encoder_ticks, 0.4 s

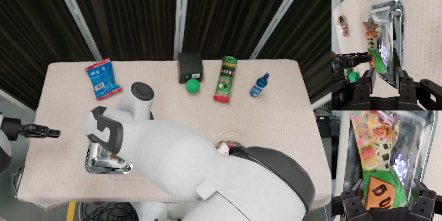R joints 48 34 -3 -112 50 151 126, 435 237 53, -9 41 -91, -18 89 42, 65. L joints 16 28 32 -121 -50 91 -148, 393 441 119, 10 -82 -56, 3 56 -83, 30. Camera 182 29 879, 39 1 -92, 5 -100 1
2591,2432,2019,773,2612,3764,3485,65,2233,2367,2410,674,1476,3083,359,30

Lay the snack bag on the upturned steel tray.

2605,2420,2015,769,2612,3775,3523,65,2233,2367,2410,674,1476,3083,359,30
